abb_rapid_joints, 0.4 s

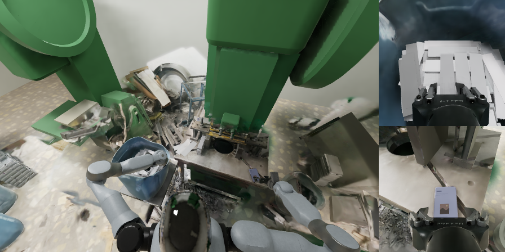R joints 4 -4 -75 95 83 -18 -5, 443 -544 66, 61 6 -79, 9 -100 0, 84. L joints 150 43 -88 -100 -157 -42 -84, 493 360 119, 18 54 -82, 94 -33 -1, 44. Camera -69 -19 1238, 67 2 -74, 1 -100 -2
T_ROB_R: MoveAbsJ [4.0,-4.4,-74.6,95.3,82.9,-18.3,-4.9], vmax, fine, tool0;
T_ROB_R: g_MoveTo 84.4;
T_ROB_L: MoveAbsJ [149.8,42.6,-88.4,-100.5,-156.6,-41.7,-84.4], vmax, fine, tool0;
T_ROB_L: g_MoveTo 44.0;

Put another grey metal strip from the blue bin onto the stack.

T_ROB_R: g_MoveTo 85.2;
T_ROB_L: MoveAbsJ [150.6,42.4,-88.4,-99.8,-156.6,-41.2,-83.4], vmax, fine, tool0;
T_ROB_L: g_MoveTo 44.2;
